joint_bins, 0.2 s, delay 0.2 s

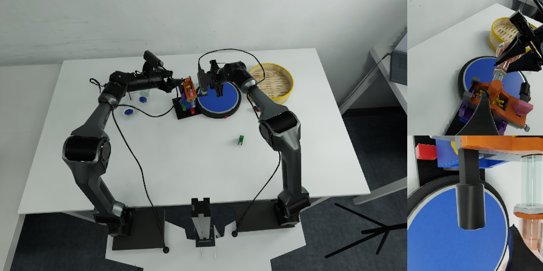R joints 20 124 -110 12 44 -89, 518 -55 145, 50 34 -80, 81 16 57, 20. L joints -7 105 -86 -67 48 78, 464 80 241, 47 -75 -47, -81 -58 12, 55. Camera -144 -4 924, 46 -1 -89, -6 -100 -1

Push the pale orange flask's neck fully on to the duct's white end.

127 128 128 130 128 125 80 128 128 128 128 128 128 141
